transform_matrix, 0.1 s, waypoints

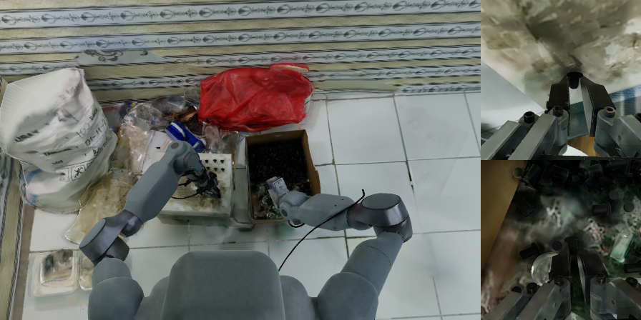R 443 -144 16, 37 19 -91, 47 -88 1, 8. L 411 59 112, -22 -36 -91, 85 -52 0, 12. Camera 49 -18 1552, 33 0 -94, 0 -100 0
right matrix: 0.799 0.472 0.373 0.443 0.430 -0.882 0.194 -0.144 0.420 0.005 -0.907 0.016; gripper: 0.008
left matrix: 0.472 0.855 -0.217 0.411 0.775 -0.519 -0.362 0.059 -0.421 0.003 -0.907 0.112; gripper: 0.012

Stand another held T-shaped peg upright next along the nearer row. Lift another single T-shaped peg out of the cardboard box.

right matrix: 0.798 0.472 0.374 0.442 0.430 -0.881 0.197 -0.144 0.423 0.004 -0.906 0.034; gripper: 0.003
left matrix: 0.478 0.853 -0.210 0.410 0.777 -0.522 -0.351 0.058 -0.409 0.005 -0.912 0.120; gripper: 0.003
